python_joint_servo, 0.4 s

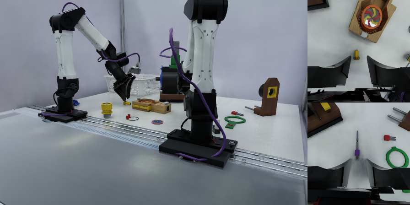R joints 34 90 21 36 36 20, 321 -192 35, 89 -11 -44, -11 -99 2, 50. L joints -10 90 49 -30 33 56, 283 191 48, 18 -58 -80, -94 -33 3, 55. Camera -598 -497 284, 83 50 -23, 51 -86 0
right.servo_j([0.594, 1.576, 0.364, 0.636, 0.629, 0.342])
right.gripper.move(0.050)
left.servo_j([-0.169, 1.574, 0.848, -0.527, 0.575, 0.973])
left.gripper.move(0.055)

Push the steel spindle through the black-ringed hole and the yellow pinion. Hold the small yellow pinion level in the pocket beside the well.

right.servo_j([0.569, 1.710, 0.373, 0.837, 0.615, 0.310])
right.gripper.move(0.051)
left.servo_j([-0.197, 1.623, 0.830, -0.433, 0.524, 0.945])
left.gripper.move(0.054)
